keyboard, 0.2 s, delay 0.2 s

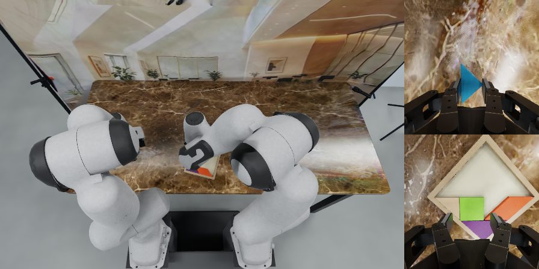R -16 1073 478, 1 100 0, 49 0 -87, 56. L -325 1086 481, 0 100 0, 36 0 -93, 30. Camera 1144, 1 88 48, 100 -1 0

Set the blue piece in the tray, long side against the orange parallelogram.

R> d28 r4 w2 z5 L> q19 x30
